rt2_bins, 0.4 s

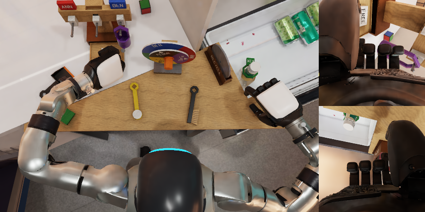R 244 -257 78, 16 57 -81, 73 48 49, 34, tips -65 76 186, -70 127 192, -56 85 122, -74 95 116, -93 101 109. L 381 198 52, 56 5 -83, -13 99 -2, 52, tips -25 -60 199, -26 -132 205, -29 -83 134, -49 -87 131, -70 -93 128. Camera 81 27 878, 18 0 -98, -1 -100 0

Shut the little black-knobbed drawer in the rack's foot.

0 128 128 128 128 128 128 162 128 128 128 128 128 128 128 128 128 128 128 128 128 128 128 122 122 128 119 134 169 94 128 128 128 128 128 128 128 128 128 128 128 128 128 128 128
